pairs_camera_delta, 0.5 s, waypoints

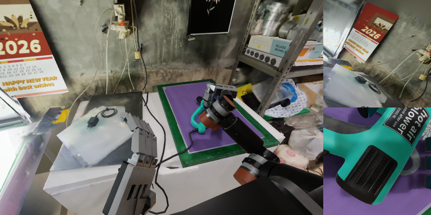R 294 -13 823, -12 86 50, -81 21 -55, 92, tips -100 -48 145, -132 -158 144, -104 -175 142, -77 -193 139. L -127 159 455, -76 -21 61, 11 -97 -20, 139, tips -106 38 147, -154 200 130, -124 217 129, -92 230 129. Base. Head -20 38. Camera 576, 1 -80 -61

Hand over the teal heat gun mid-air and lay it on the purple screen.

R: position x=-1 y=+13 z=+7 rotation rx=+0.0 ry=+0.1 rz=+0.0 grip=+3 thumb thumb_x=+0 thumb_y=-1 thumb_z=+0 index index_x=+0 index_y=+0 index_z=+0 middle middle_x=+0 middle_y=+0 middle_z=+0 ring ring_x=+0 ring_y=+0 ring_z=+0 | L: position x=+0 y=+0 z=+0 rotation rx=+0.1 ry=-0.1 rz=+0.0 grip=+3 thumb thumb_x=+0 thumb_y=+1 thumb_z=+0 index index_x=+0 index_y=-1 index_z=+0 middle middle_x=+0 middle_y=-1 middle_z=+0 ring ring_x=+0 ring_y=-1 ring_z=+0 | head pan=+0.1 tilt=+0.0
